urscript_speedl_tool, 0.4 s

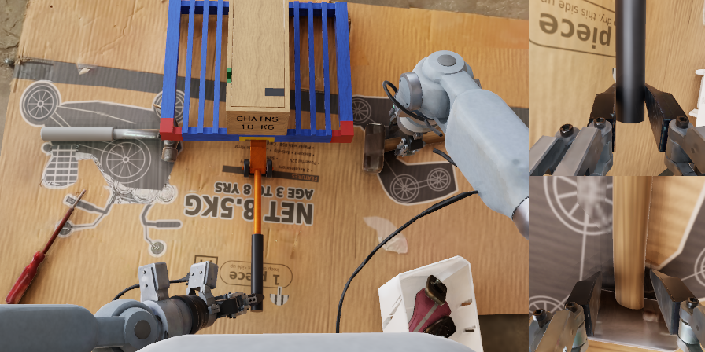R 255 1196 372, -5 100 0, 20 1 -98, 42. L -16 1157 70, 62 75 20, 75 -65 9, 22. Camera 1219, 0 97 25, 100 0 0

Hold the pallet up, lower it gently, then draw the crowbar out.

speedl(in_tool([-0.079, 0.051, -0.119, 0.14, -0.06, -0.32]), a=5) # right
rq_move(150) # right
speedl(in_tool([0.000, 0.000, 0.000, 0.00, 0.00, 0.00]), a=5) # left
rq_move(255) # left
